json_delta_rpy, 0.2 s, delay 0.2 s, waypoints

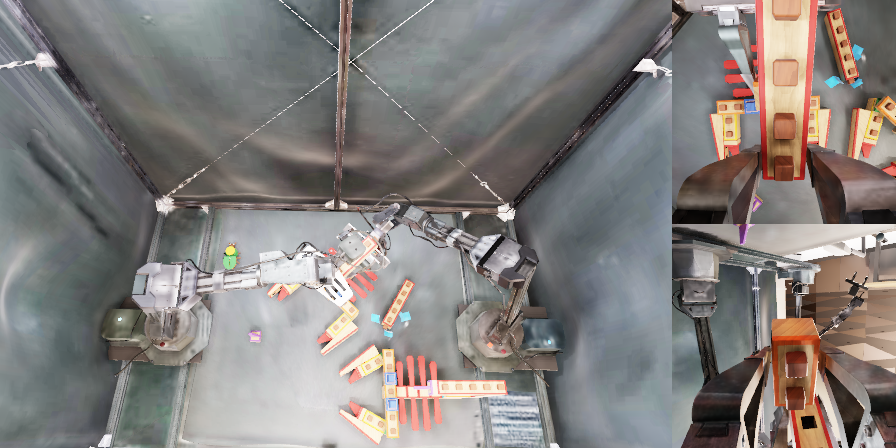R 130 -19 210, -66 66 -35, -71 -70 1, 31. L 74 16 293, 21 -21 -96, -73 -68 -2, 31. Camera -220 17 1235, 43 -1 -90, 2 -100 2

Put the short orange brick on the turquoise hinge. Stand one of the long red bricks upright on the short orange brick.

{"right": {"position": {"x": -5.0, "y": 0.8, "z": -10.3}, "rotation": {"roll": 0.1, "pitch": 0.7, "yaw": 0.6}, "grip": 0.00}, "left": {"position": {"x": 22.5, "y": -6.4, "z": 3.3}, "rotation": {"roll": -2.5, "pitch": -0.6, "yaw": 2.2}, "grip": 0.00}}
